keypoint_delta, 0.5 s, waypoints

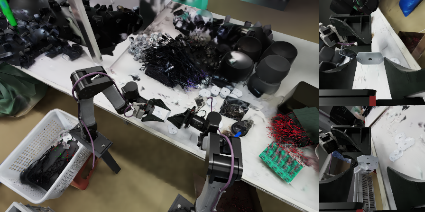R 65 782 424, -82 3 58, 41 72 55, 77. L 26 780 432, 81 0 -59, -42 70 -58, 61. Camera 908, 0 85 53, 100 0 0

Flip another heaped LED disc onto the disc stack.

R484500507502503501500494498 L500500500505492506495508494
